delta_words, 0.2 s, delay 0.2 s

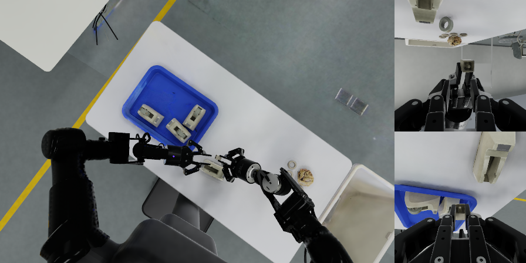R 100 855 -82, -54 82 20, -35 0 -94, 17. L 41 836 -80, 95 29 -14, 14 0 99, 30. Camera 1003, 0 100 3, 100 0 0

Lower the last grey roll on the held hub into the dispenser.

R right 46 up 34 near 14 tipnear 1 ccw 13 tipright 5 close 6 L tipaway 0 close 1
